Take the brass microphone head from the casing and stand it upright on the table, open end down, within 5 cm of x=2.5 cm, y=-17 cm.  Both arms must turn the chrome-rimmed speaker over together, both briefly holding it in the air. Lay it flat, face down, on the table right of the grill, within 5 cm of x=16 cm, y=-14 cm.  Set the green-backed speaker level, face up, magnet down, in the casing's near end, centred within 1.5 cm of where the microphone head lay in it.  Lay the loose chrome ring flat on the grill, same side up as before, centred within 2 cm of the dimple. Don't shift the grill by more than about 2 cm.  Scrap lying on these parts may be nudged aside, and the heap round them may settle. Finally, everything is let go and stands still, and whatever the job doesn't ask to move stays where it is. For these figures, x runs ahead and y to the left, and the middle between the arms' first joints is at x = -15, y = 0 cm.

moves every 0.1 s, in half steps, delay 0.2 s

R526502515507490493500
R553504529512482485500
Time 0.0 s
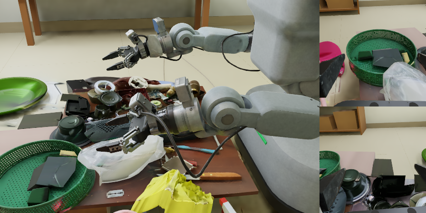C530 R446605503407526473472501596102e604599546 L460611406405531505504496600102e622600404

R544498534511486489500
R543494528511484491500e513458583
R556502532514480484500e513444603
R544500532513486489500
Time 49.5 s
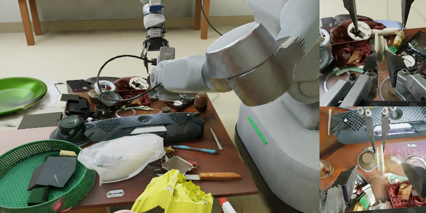C530 R495617511506582442401499488070e541492595 L497622506489546588599515505014e535548363

L502500502490548592490
L502502502490548594490
L504504500490548594490e492490505
L504502502488548592490e494492505
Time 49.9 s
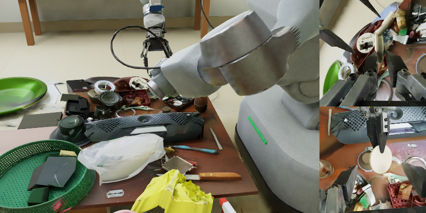C530 R495617511506582442401499488070e541492595 L496622505488545588560574470014e532544364

L500500502493526549490
L500498504501506510490
L502502502
L502506500
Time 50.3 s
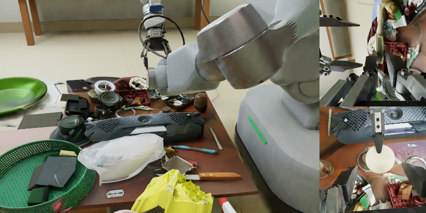C530 R495617511506582442401499488070e541492595 L496622505488545588508589456014e531542364

L504506500
L502504500
hold
hold
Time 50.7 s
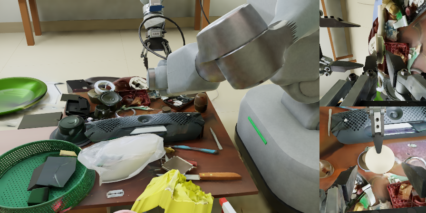C530 R495617511506582442401499488070e541492595 L496622505488545589508589456014e531542364

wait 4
R499510492
R501518488
R499516486
R497506490
R495504490498500500500
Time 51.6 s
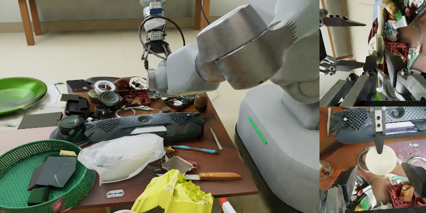C530 R496620510506582443401500489070e539493594 L496622505488545589508590456014e531542364

R495508488
R495510488
R497508488498500502500
R497508488
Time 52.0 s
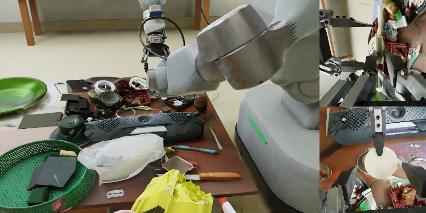C530 R495622509507581442401500489070e537493593 L496622505488544589508590456014e531542364

R497504492
R497500494
R496498496498498500469
R496498496498498500469
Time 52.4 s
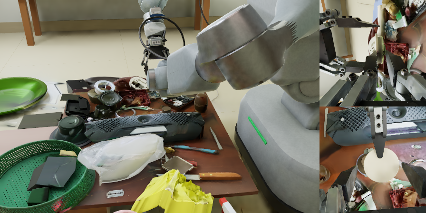C530 R495623507506581442401500489070e535494592 L496622505488544589508590456014e531542364

R496498498500500502479
R498498498500500502487
R498498498498500500487
R500498498498500500487
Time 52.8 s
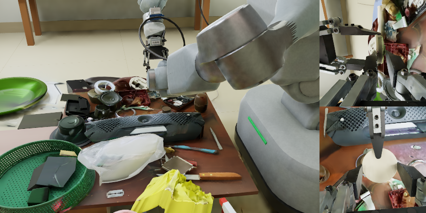C530 R495623507506581442401499489053e535494592 L496622505488545589508590456014e531542364

hold
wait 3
L500500500498500500520
L500500500498500500520
L500498500500500500517
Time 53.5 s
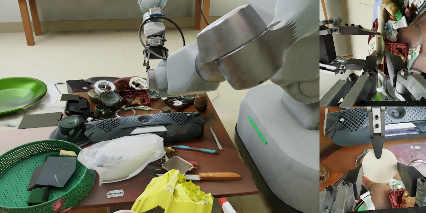C530 R495623507506581441401499489053e535494592 L496622505488545589508589456015e531542364

L500498502500500500506
hold
hold
hold
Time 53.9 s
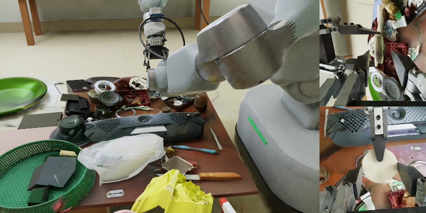C530 R495623507506580441401499488053e535494592 L496622505488545589508589456033e531542364

hold
L501490476
L501480452
R514506515508506499490 L491490455497490490500
R529512529514514499490 L488504477496482480500
R546514531516516496490 L487508493496480476500
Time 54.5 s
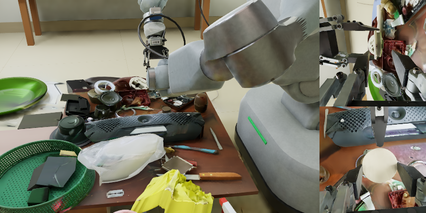C530 R495623508505581442401499490053e536494593 L496620500487546588510589455033e533540361

R550514531516514496490 L483512494493478475500
R547514529516514496490 L483514496493476475500
R546514531516514496490 L486514499495476474500e502518504
R546514531516514496490 L486516501495478472500e501520508
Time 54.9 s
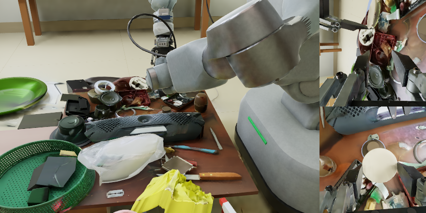C530 R502626515500588452400501502053e544493597 L492622497482552583533583455033e534539360

R545514529516514498490 L482518502495476472500
R547514529516514498490e540508520 L476518501493476475500
R547514529514514497490e536506516 L478520498493476473500
R545512529514516497490 L476518499493476475495
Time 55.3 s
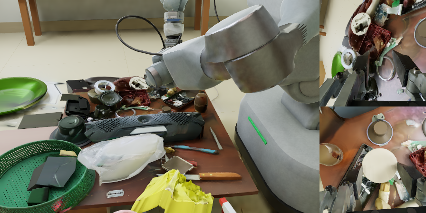C530 R510630523496593463401501513053e551493600 L489626497480560577557572460033e533542362

R546514531516516496490 L476520497493476475495
R547514529516514496490 L478520498495476472500
R545514529516514496490e489480491 L476520497493476473500
R541518526514512497490e478480486 L474520497493476475500
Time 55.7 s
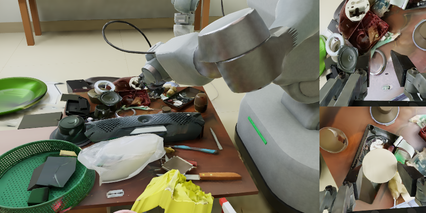C530 R518633530493596475403500525053e556493602 L486629497480568571576556468030e531544365

R541522528514510497490 L474520499493474475500
R541530524508506497490 L476522497493474473500
R536534516e477498490 L476520499493476475500
R530536517e470498487 L474520497494476477500e493522525
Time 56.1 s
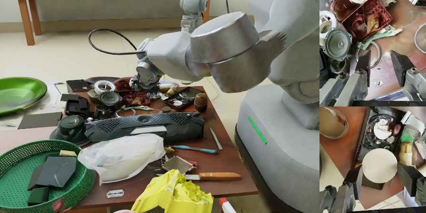C530 R524636536492598484406498534053e554492601 L482633497482575563591538481029e528546370

R524532522 L477518496496478478500e492520523
R518524514 L484514498496484482500
R511512507 L481514496496484482495
R504504502e481490488 L482514498496484482495
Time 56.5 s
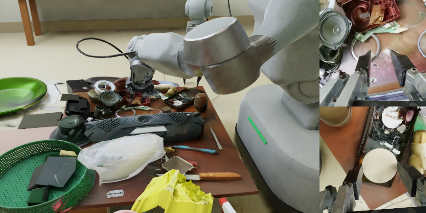C530 R529643539493599485406498534053e551493600 L478636497486580558598521495029e526549375

Re476486484 L481514496496484484500
R502502504 L490510497497490490500
R504502504 L490510497497492490500e487486513
R502500502 L490512497497488488500e484482518
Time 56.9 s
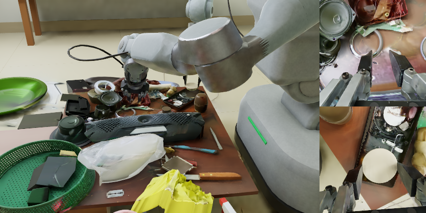C530 R529643539493599485406499535053e548492599 L475638497490583554599510504025e524550379

Re485490490 L479512492495486488500
Re481488488 L485514492495488488500
L487508495497494494500
L494502499e494492505
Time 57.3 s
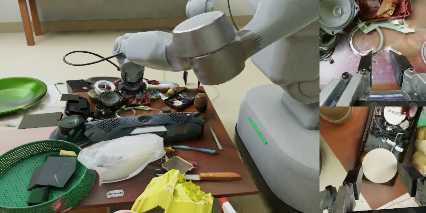C530 R530644540493599485406499534053e547492598 L474640497493585552599501512025e522549382

L498502498e496490500
L496502496
L498502498
hold
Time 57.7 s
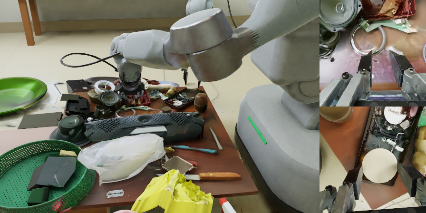C530 R530644540493599485406499534053e546491598 L473640496494586551599499514025e521548383

hold
hold
L504524516
L509542531
L515538525
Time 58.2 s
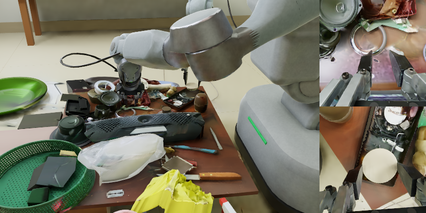C530 R530644540493599485406499534053e546491597 L473641497493586551599500514025e521548384

R502512504 L508532517
R505522508e490516501 L502530516e490498521
R503526512500500498490e490518501 L508530517e490494521
R501518510 L503520506
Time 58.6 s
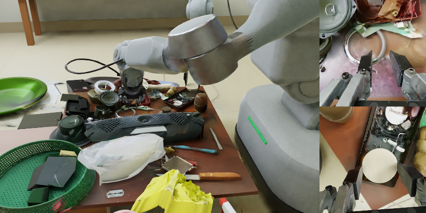C530 R530645540493599485406499534053e545492598 L474647502493586551599499514025e520552389

R499516506 L496514504
R500514502 L501514508
R498514504 L503518506
R498514504 L502518504e493494511
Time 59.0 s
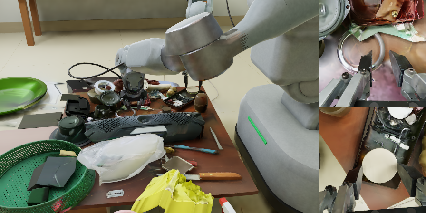C530 R531648541494599484406500534053e544495598 L475651505493586551599499514025e519551392

R498514504 L500516504e493492511
R498512504 L498514504
R498508504 L496510502
R498504504 L500508498
